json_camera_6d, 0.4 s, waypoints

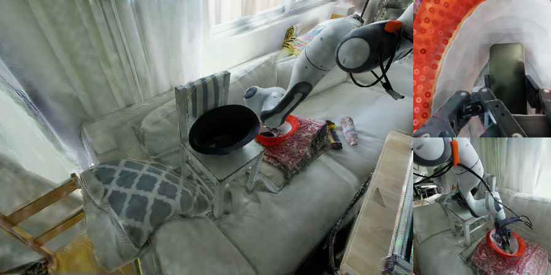R 371 -26 1103, 53 50 68, 34 61 -71, 44. Camera 884, -7 -72 -69
{"arm": {"position": [0.371, -0.026, 1.103], "rotation": [0.775, -0.611, -0.159, 0.337, 0.614, -0.714], "gripper": 0.044}}

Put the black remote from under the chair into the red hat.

{"arm": {"position": [0.368, -0.025, 1.102], "rotation": [0.771, -0.617, -0.157, 0.342, 0.610, -0.715], "gripper": 0.004}}
